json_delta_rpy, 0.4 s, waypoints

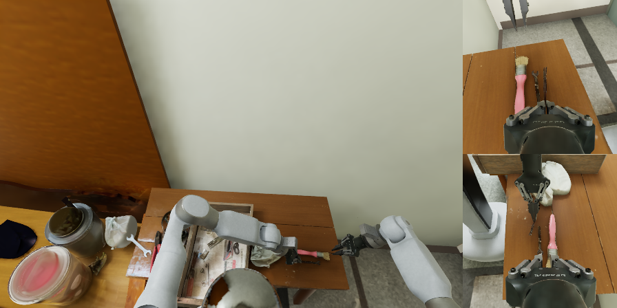R 371 -425 121, 1 50 -87, 100 -6 -2, 15. L 349 -292 39, -3 -61 -79, -99 14 -7, 4. Camera -49 13 1200, 68 4 -74, 6 -100 0

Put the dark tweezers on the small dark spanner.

{"right": {"position": {"x": 4.8, "y": -2.5, "z": 6.4}, "rotation": {"roll": 0.6, "pitch": -0.9, "yaw": 0.6}, "grip": 0.14}, "left": {"position": {"x": 1.3, "y": -3.0, "z": -13.8}, "rotation": {"roll": -0.1, "pitch": 0.1, "yaw": -0.1}, "grip": 0.00}}
